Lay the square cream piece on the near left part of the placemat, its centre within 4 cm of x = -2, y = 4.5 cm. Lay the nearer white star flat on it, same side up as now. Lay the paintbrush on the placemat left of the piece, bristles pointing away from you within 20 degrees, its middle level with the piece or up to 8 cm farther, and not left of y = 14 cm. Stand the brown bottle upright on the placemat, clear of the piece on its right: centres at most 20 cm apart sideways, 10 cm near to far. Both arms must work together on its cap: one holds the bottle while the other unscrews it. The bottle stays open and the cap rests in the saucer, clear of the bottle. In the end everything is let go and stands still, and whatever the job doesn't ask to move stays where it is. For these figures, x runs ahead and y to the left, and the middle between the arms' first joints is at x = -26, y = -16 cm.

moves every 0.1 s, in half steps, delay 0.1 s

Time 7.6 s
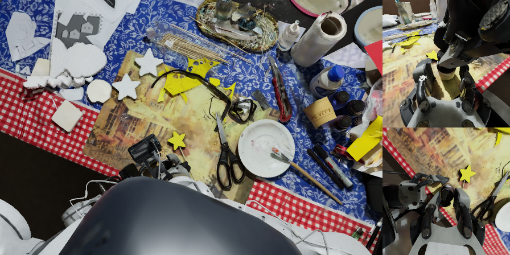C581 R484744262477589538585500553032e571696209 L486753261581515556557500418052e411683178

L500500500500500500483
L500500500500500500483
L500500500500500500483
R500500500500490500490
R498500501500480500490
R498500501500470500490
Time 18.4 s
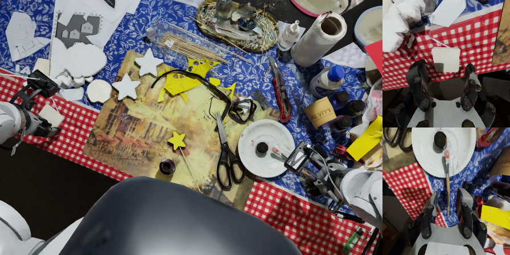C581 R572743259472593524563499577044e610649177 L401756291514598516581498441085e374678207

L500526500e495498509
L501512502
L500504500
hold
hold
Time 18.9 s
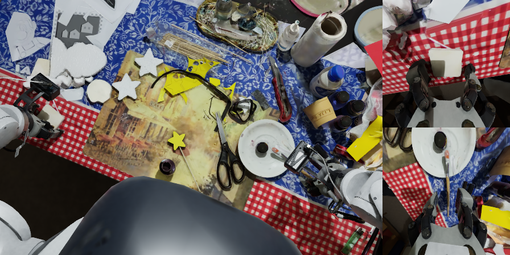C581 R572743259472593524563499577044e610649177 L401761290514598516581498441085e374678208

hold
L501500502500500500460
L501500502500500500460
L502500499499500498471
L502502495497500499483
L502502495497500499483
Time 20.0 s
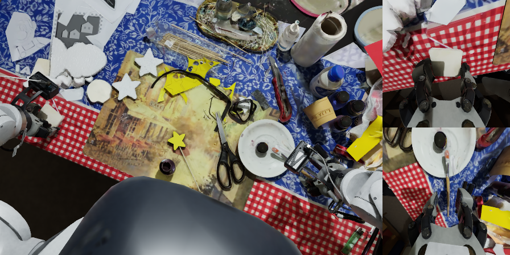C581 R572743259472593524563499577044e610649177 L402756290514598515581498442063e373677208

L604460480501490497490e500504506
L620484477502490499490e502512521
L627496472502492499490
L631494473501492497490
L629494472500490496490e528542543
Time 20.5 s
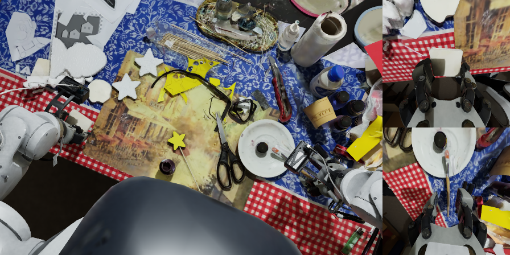C581 R572743259472593524563499577044e610649177 L427750284511598517587499451063e376681210

L628494474500490496490e530540553
L611498477500494500490
L607498481501494497490
L586512484501494497490
L572524486499494498490e534526530
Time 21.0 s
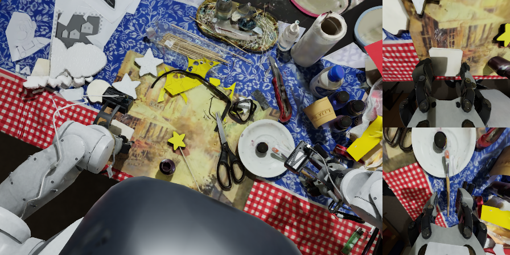C581 R572743259472593524563499577044e610649177 L454750278510598519591499459063e386692219

L543536489e517512526
L525538498
L508532499
L504524500
L501512502
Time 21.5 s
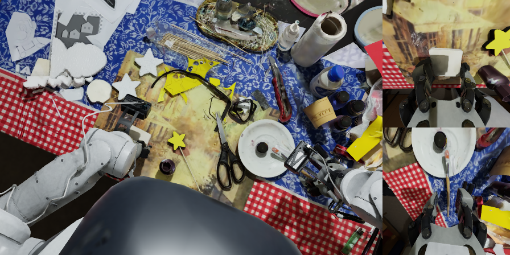C581 R572743259472593524563499577044e610649177 L462758276510598518592498461063e391695222

L499504498e491496510
Le491496510
L500498504
L501498504
L501498504
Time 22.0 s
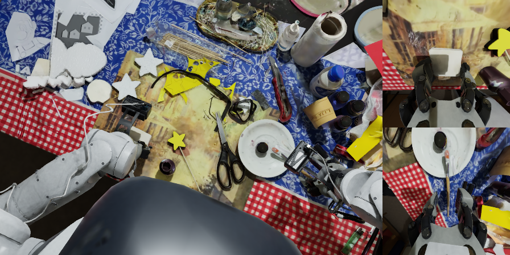C581 R572743259472593524563499577044e610649177 L462759276510598518592498461063e391695223

hold
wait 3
L498498501500500500517
L498498501500500500517
L498484501500500500514
L500470500
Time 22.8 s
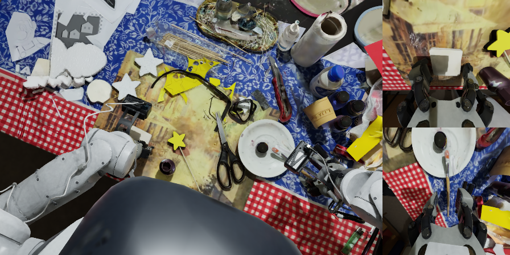C581 R572743259472593524563499577044e610649177 L462759276510598518592498461077e390695224

L498452533506502498500e480490542
L494440561507506497500e475484562
L487456600511510496500
L486478624513512495500
L479492629512510497500
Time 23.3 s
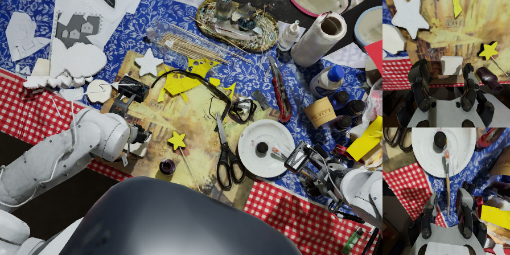C581 R572743259472593524563499577044e610649177 L461749289514597521590497456078e387693234

L481492624511510496500e491480568
L484494606509508496500e487476564
L483494591510508498500
L494498559506506498500
L491498542
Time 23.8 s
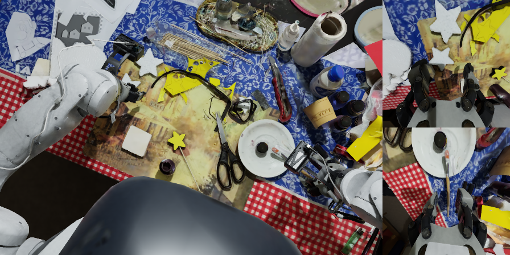C581 R572743259472593524563499577044e610649177 L457748316519594528585498448078e386689247

L496498521e493488520
L499498509e490488513
hold
hold
hold
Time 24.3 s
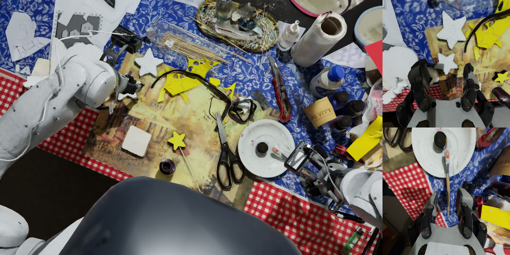C581 R572743259472593524563499577044e610649177 L457748318519594528585498448078e387688250

hold
L501510504494502502489
L505522507488502507489
L506530510483500511492
L509534511481500512500e533492556
L506534510486500508500e521488547
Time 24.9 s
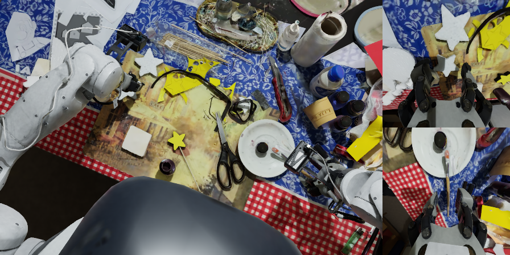C581 R572743259472593524563499577044e610649177 L458752319515597519585497447068e391689255

L499534509494502507500
L501530502
L504522499
L502510499e497492510
Le494490511
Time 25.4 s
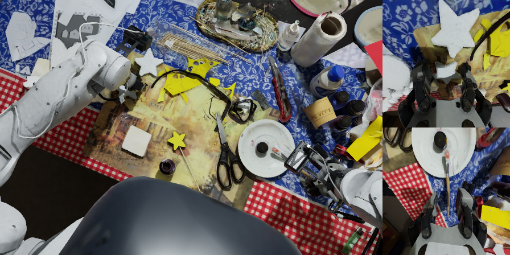C581 R572743259472593524563499577044e610649177 L458759320512598514585497447068e394688260

hold
hold
hold
L500500500500500500465
L500500500500500500465
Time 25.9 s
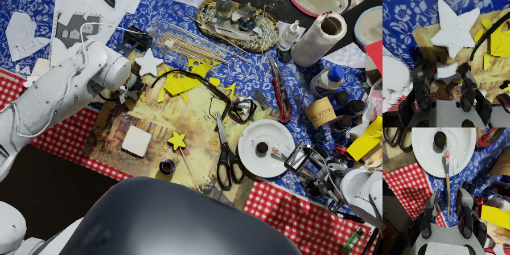C581 R572743259472593524563499577044e610649177 L458759320511598514585498447058e393687261

L500500500498500501476
L500502500498500501486
L500502500500500500486
L501502497500500500486
L500482496
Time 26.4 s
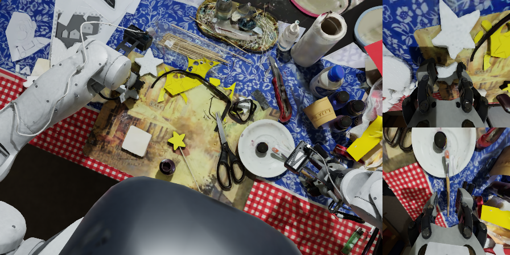C581 R572743259472593524563499577044e610649177 L458759321511598514585498447048e393686261

L501464493
L508448467
L513442436e460470501
L520466406e457472494
L520488395
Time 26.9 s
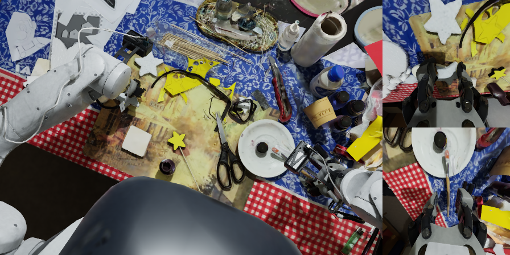C581 R572743259472593524563499577044e610649177 L460750311511598514586498448048e388684261

L522500394
L519500402
L515506419e487492494
L515512429e490494497
L509520453
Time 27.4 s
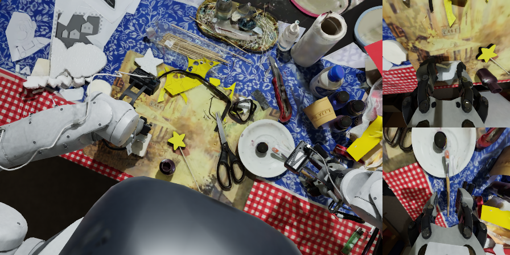C581 R572743259472593524563499577044e610649177 L465750287511598514585498448048e384683257

L509528468
L503528481
L499524492
L498514501
L498506501
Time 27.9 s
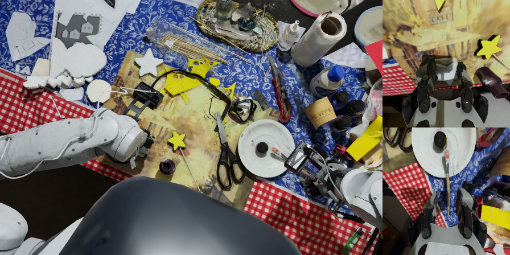C581 R572743259472593524563499577044e610649177 L466755283511598514585498447048e384684255

hold
hold
hold
R501518502500498500484 L501498502500500500520
R503538503500496500484 L501496502500500500520
R504548499498498501489 L500486500500500500517
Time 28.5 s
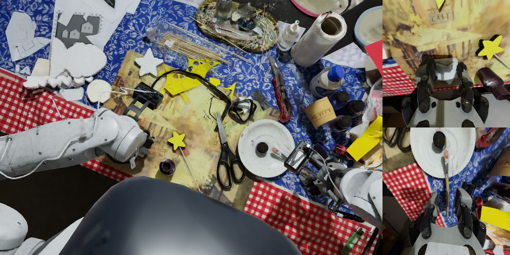C581 R573745260472593525563499578035e610649178 L466756282511598514585498447057e384684255

R501548497 L501476502
R501536497 L501462504
R499528496 L500452506
R500514500 L501458508
R499506498 L501468508
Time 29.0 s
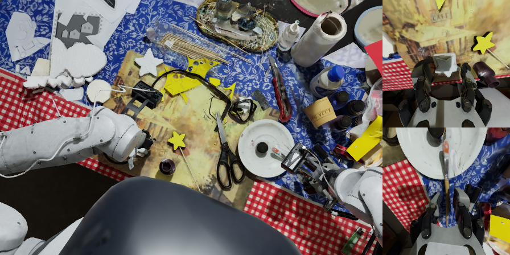C581 R573754260471593524562499578029e609652182 L466749282511599513585498447067e383682257

L500482506
L500492506e496490510
L500498504e497492510
hold
hold
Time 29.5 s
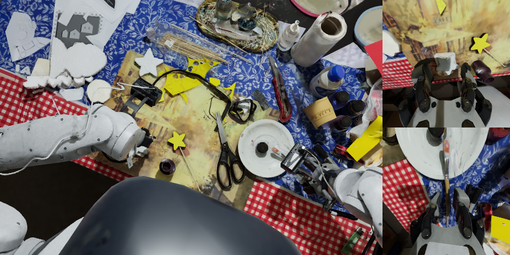C581 R573754260471593524562500578029e609652182 L466746282511598514585498447067e383680259

hold
hold
R500500500500498500472
R500500500500498500472
R501500502500500500484
R501500502500500500492
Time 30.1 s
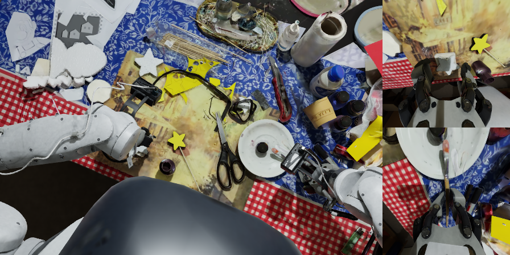C581 R573755260471593523562500578010e609652182 L466746283511598514585498447067e382680259

R501500502500500500492
R500500500500500500492
R500476500 L479492513505502496500
R498452501 L459484527509504494500
R481414512500506500492 L423474549516506491500
R463392519498510501492 L402466561521508487500
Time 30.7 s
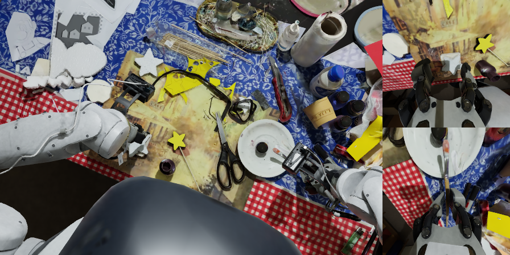C581 R572749259471593522563501578010e609651181 L461744287515597518583497445067e376672257

R423406540497518503492 L383464569522506489500
R398434552493526505492 L381464568522508489500
R372468552490528508492 L378462571522508489500
R368488553492530507492e477550598 L374464568522512489500
R365500550490530508492e463562601 L364460579525512488500e569284552
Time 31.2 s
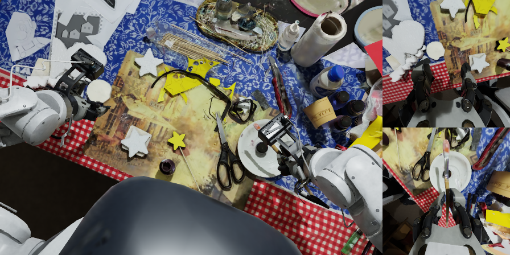C581 R551733270474594523580507560010e608651192 L438735302531589533579495438067e362632257

R362504547490530513492 L345452591528506489500e552354511
R367504549491530510492 L363460577521502494500
R368502551491530510492 L403474552514504492500
R366500552492530512492 L435482537510504494500
R368502551494532511492e408564576 L449488529507502497500
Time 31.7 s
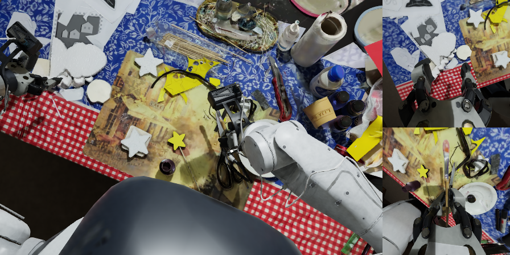C581 R519733283473594523593518533010e594664217 L411726319544578545574498432067e370604262

R368502551494532513492e399566565 L477494513
R364502548493532516492 L491498506
R368502551493532514492
R368502551494532513492
R369508549497532514492
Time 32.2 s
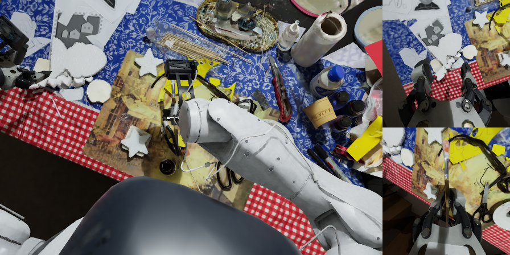C581 R487734296471592527596529503010e568678232 L406725322544576547573499432067e370603261

R368516542497530514492e333582481
R384540528496526512492e341574463
R389562513491524515492e355550461
R416576495493514509492
R447574491495510504492
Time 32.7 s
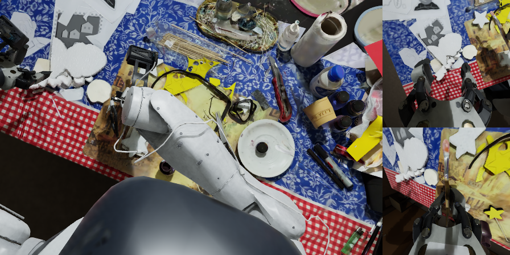C581 R459742305469589533591538482010e535690230 L406725321545576546573499432067e370603261

R469568487496506501492
R476558488
R485542491
R491530493
R497514497
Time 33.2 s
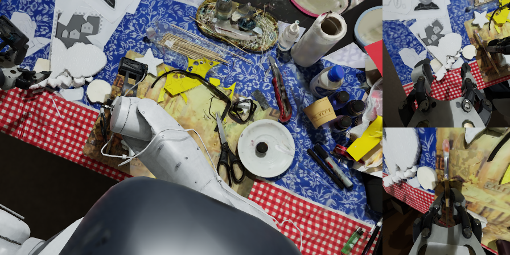C581 R452756303469589533590539479010e525693225 L407725321545576546573499432067e370603261

R499506498
hold
hold
R500498500500500500518
R500496500500500500518
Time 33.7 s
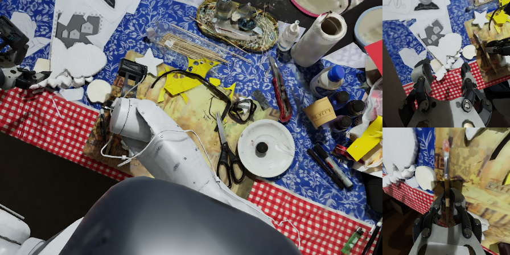C581 R452757303469589533590538479012e525693225 L407725321545576546573499432067e370603261

R505474502500500500514
R512454502
R526420507504498499500
R540398503
R572398501512496493500
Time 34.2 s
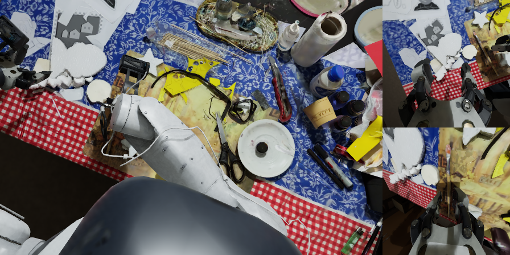C581 R457743302471590532591537480026e532693225 L407725321545576546573499432067e370603261

R591412491514494492500
R611446477516492491500
R623460478522492489500
R630472475523490487500e605520445
R630470474523488487500e595516431
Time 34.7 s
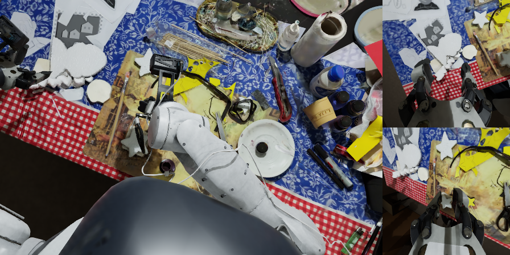C581 R481730299475587543594532490026e550697219 L407725321545576546573499432067e370603261

R624474471522490489500
R622474472522490489500
R602478476518492491500
R587482480515494494500
R560488484511494496500
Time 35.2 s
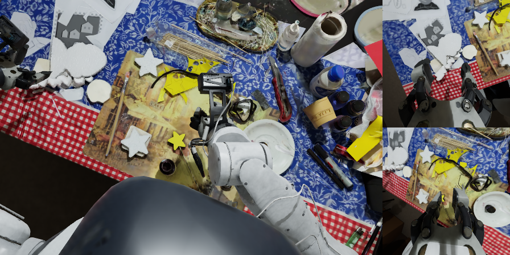C581 R511722293478579557597523506026e572698202 L407725321545576546573499432067e370603261

R547492488507496497500
R521496494
R510500498
hold
hold
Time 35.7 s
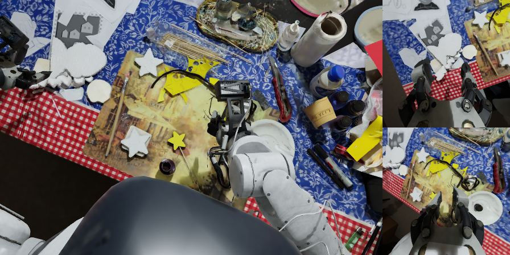C581 R517722291478578559597521508026e577697196 L407725321545576546573499432067e370603261

hold
hold
hold
hold
hold
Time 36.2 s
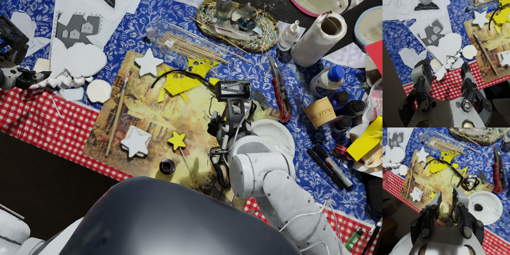C581 R517722291478578559597521508026e577697196 L407725321545576546573499432067e370603261

hold
hold
hold
hold
hold
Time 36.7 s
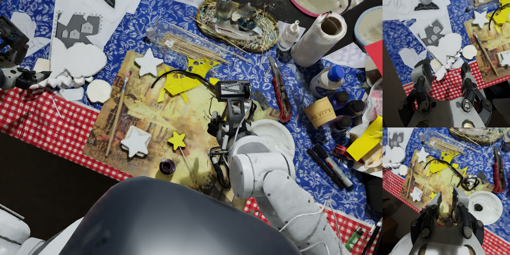C581 R517722291478578559597521508026e577697196 L407725321545576546573499432067e370603261

done
